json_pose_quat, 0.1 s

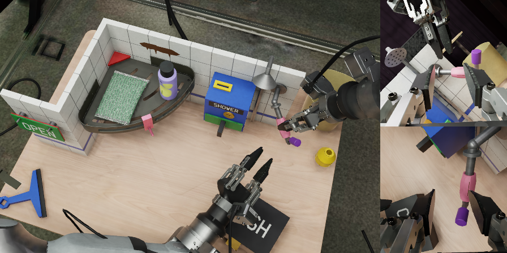R 509 0 212, 4 45 -89, 80 -54 -24, 42. L 424 29 195, 93 -35 14, -17 -72 -68, 33. Camera 83 78 994, 41 14 -90, 32 -95 0
{"right": {"position": [0.509, 0.000, 0.212], "rotation": [0.199, -0.870, -0.434, -0.124], "gripper": 0.042}, "left": {"position": [0.424, 0.029, 0.195], "rotation": [0.148, -0.558, 0.345, -0.740], "gripper": 0.033}}

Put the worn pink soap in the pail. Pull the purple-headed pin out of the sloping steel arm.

{"right": {"position": [0.528, -0.023, 0.211], "rotation": [0.174, -0.879, -0.429, -0.116], "gripper": 0.044}, "left": {"position": [0.437, -0.015, 0.157], "rotation": [0.150, -0.608, 0.266, -0.733], "gripper": 0.034}}
